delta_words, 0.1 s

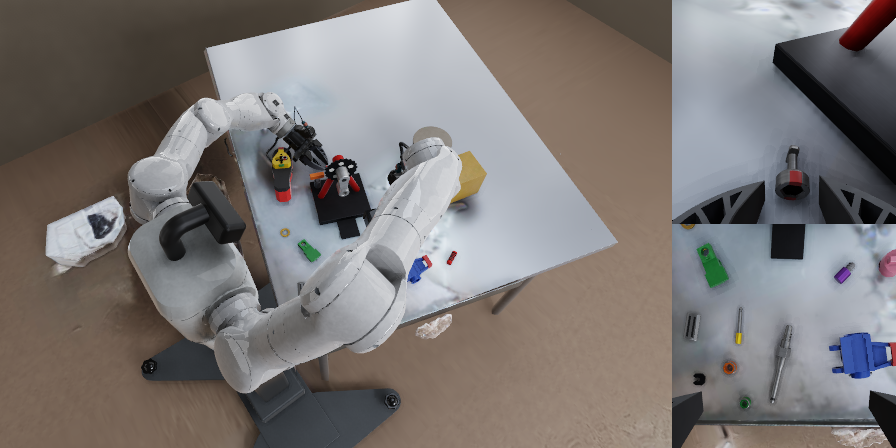R 127 865 498, -17 98 14, 95 12 30, 89. L -44 1183 926, 71 57 -41, -38 -19 -91, 38. Camera 1199, 0 86 51, 100 0 0

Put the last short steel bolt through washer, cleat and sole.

R right 0 tipaway 0 L right 2 down 1 near 1 tipaway 0 open 1
